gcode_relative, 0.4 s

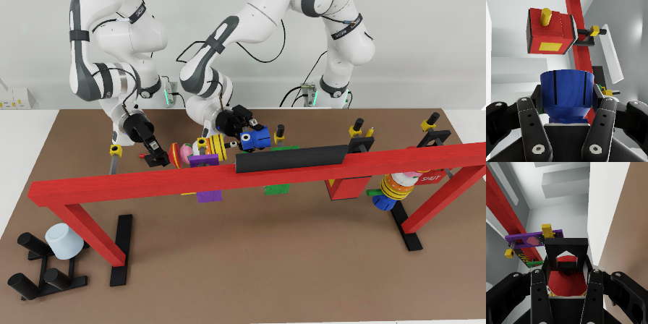R 558 -233 224, 80 60 4, -4 12 -99, 46. L 520 34 257, 71 61 35, -32 -16 93, 57. Camera 1047 -42 876, -58 3 -81, 3 100 2

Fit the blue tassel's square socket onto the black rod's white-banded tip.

T1 G91 G1 X0.0 Y0.0 Z0.0 A0.0 B0.0 C0.0 S6.7
T2 G91 G1 X1.6 Y-7.3 Z-1.0 A0.1 B-0.1 C0.0 S16.7
